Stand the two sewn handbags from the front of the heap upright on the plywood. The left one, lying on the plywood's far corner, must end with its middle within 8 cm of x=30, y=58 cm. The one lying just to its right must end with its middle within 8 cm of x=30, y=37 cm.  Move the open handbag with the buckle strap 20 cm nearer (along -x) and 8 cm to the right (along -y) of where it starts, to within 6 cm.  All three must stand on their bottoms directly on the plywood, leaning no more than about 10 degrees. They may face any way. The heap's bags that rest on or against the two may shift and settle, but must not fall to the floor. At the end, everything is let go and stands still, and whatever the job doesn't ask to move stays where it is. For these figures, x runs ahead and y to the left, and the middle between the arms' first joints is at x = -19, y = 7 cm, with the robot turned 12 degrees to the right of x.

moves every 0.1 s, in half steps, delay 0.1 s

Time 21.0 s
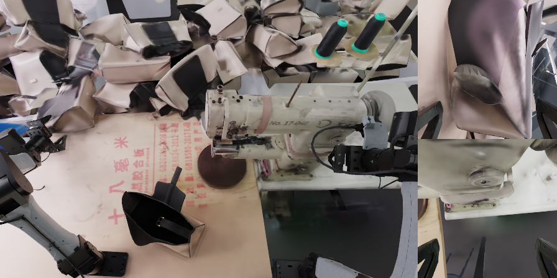C561 R599645317503589545600500494099 L353704379511540591474413541097

L496520524494494497500
L499524514494494495500
L497522512494494495500
L495520514494496495500
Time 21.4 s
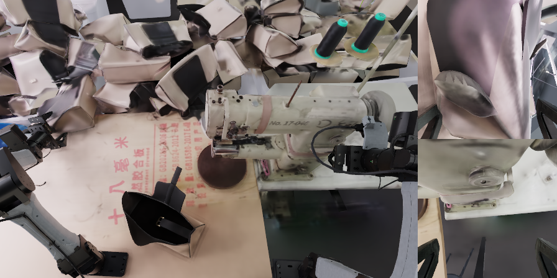C561 R599645317503589545600500494099 L353704382510540591474413541097

L495518516496496498500
L496516518
L498514520
L498512518
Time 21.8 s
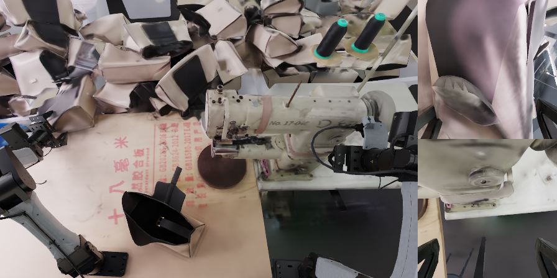C561 R599645317503589545600500494099 L353705384510541591473413542097

L501512514
L503512508
L501514506
L503514506
